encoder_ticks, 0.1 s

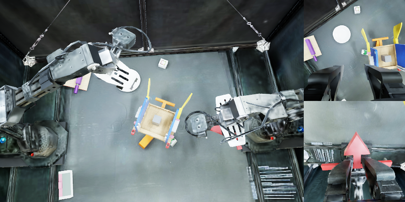R joints 6 -21 14 2 103 2, -27 -251 273, -1 -15 -99, 100 10 -2, 14. L joints 13 7 -34 12 105 -41, 127 90 365, 22 -14 -97, -55 -83 -1, 40. Camera -160 -4 981, 32 -1 -95, -7 -100 -1
2114,1813,2208,2067,3222,2067,14,2191,2131,1656,2182,3243,1582,40

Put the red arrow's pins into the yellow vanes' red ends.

2203,1946,2048,2055,3231,1989,0,2290,2020,1792,2142,3219,1704,40
